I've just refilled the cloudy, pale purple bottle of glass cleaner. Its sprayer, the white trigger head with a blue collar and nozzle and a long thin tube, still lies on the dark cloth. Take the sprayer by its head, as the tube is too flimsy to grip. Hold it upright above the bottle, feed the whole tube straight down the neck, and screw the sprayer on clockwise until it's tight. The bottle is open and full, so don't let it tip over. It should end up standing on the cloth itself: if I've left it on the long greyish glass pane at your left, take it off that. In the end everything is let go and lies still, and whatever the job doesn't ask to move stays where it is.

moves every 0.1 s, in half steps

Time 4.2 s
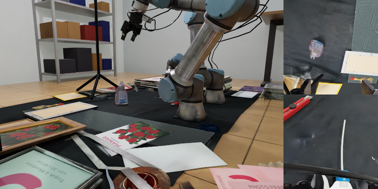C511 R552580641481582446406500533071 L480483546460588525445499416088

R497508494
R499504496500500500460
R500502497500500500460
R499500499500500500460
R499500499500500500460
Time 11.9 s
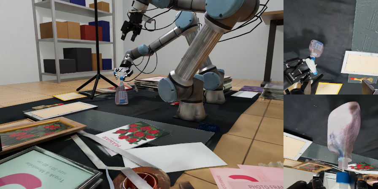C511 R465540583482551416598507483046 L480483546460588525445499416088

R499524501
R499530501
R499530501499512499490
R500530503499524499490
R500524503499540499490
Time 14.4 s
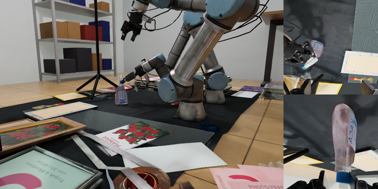C511 R467546586414550499505507400046 L480483546460588525445499416088

R507504502499548499490
R507506502499546499490
R506506500499544499490
R507506499499542499490
R507506499499540499490
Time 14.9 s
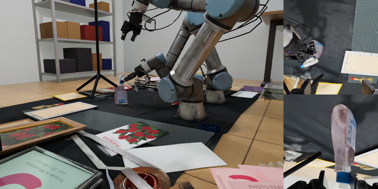C511 R468546587415550518483506402046 L480483546460588525445499416088

R506504497500536500490
R506502497501532499490
R504502496501522499490
R503502497500514497490
R501502496499508499490
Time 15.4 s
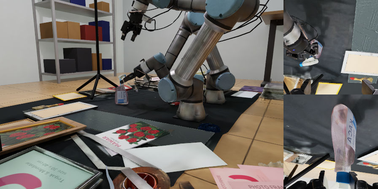C511 R469546587420550532467506406046 L480483546460588525445499416088

hold
hold
hold
hold
hold
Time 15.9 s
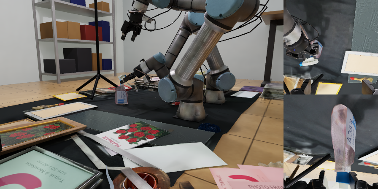C511 R469546587420551533465506406046 L480483546460588525445499416088

R500502497500500500531
R500502497500500500531
R500500497500500500531
R499500499500500500531
R510494493500500500528
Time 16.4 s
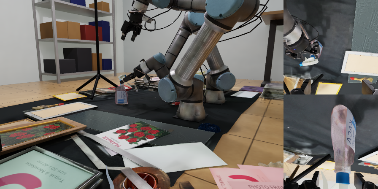C511 R469546587420551533465506407064 L480483546460588525445499416088

R520486489500500500512
R549462478
R573438469
R584410466
R588390465
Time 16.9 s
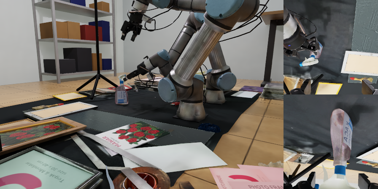C511 R475542584420551533465506407076 L480483546460588525445499416088

R573396472
R558410477
R538438485
R524462491
R513478496
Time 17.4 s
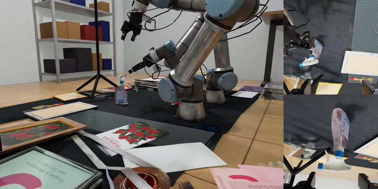C511 R484528580420551533465506407076 L480483546460588525445499416088

R506488497
R503494500
hold
hold
R497504500
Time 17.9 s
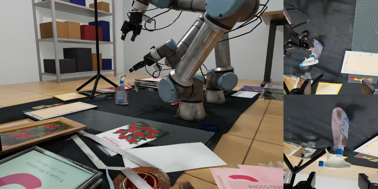C511 R485527580420551533465506407076 L480483546460588525445499416088

R497504500
R497504500
R497504500
hold
hold
hold
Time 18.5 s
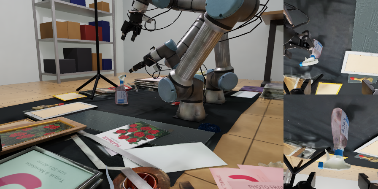C511 R485528580420551533465506407076 L480483546460588525445499416088

hold
hold
hold
hold
hold
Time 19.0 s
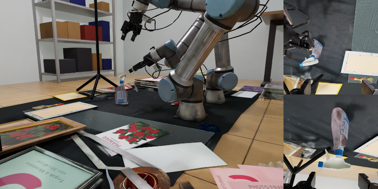C511 R484527580420551533465506407076 L480483546460588525445499416088

hold
hold
hold
hold
hold
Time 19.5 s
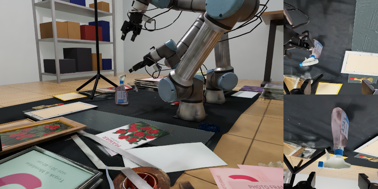C511 R484527580420551533465506406076 L480483546460588525445499416088

done
